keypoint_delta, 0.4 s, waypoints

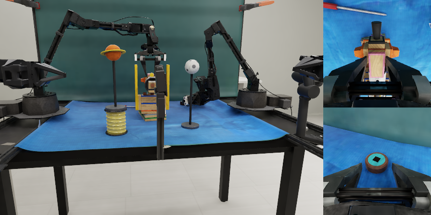R 150 247 1253, -53 25 81, 84 0 55, 55. L -54 82 1111, 1 100 1, 100 -1 8, 31. Camera 274, 0 22 98, 100 0 0

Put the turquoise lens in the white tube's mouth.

R487505521496502495503500501 L500500500489500499510500501
